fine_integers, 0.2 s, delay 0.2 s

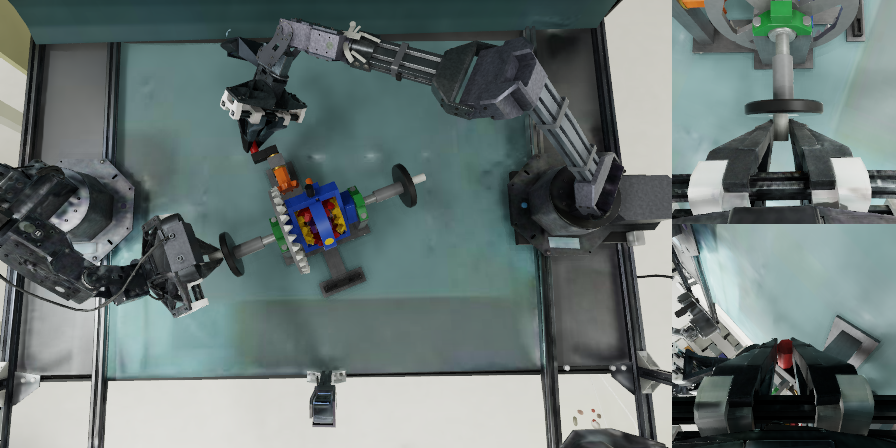R 107 129 92, -63 43 -65, 25 -68 -69, 13. L -103 183 121, 23 -54 -81, -93 -37 -1, 12. Camera -161 -10 797, 16 -2 -99, -2 -100 2
10703,12905,9153,-22977,-6339,7080,1327,-10252,18305,12086,22436,-15234,7320,1171

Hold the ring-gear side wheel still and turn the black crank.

10900,12280,7559,-23046,-6303,7112,933,-10251,18306,12085,22438,-15233,7320,820
